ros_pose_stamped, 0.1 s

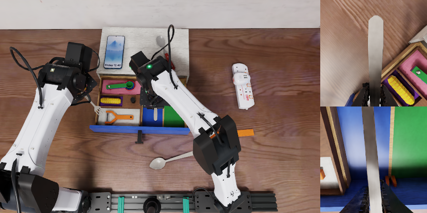R 334 -13 119, -5 1 -100, -4 -100 0, 11. L 370 244 193, 30 29 -91, 70 -71 0, 10. Camera 75 -21 866, 32 -1 -95, -1 -100 1
right_pose: {position: {x: 0.3344, y: -0.0128, z: 0.1194}, orientation: {x: -1.000, y: 0.019, z: 0.024, w: 0.003}}
right_gripper: {position: 0.0110}
left_pose: {position: {x: 0.3695, y: 0.2443, z: 0.1930}, orientation: {x: -0.904, y: -0.370, z: -0.200, w: 0.080}}
left_gripper: {position: 0.0097}

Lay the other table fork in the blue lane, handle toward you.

right_pose: {position: {x: 0.3304, y: -0.0155, z: 0.1168}, orientation: {x: -0.999, y: 0.022, z: 0.024, w: -0.001}}
right_gripper: {position: 0.0000}
left_pose: {position: {x: 0.3696, y: 0.2446, z: 0.1931}, orientation: {x: -0.903, y: -0.371, z: -0.200, w: 0.081}}
left_gripper: {position: 0.0000}
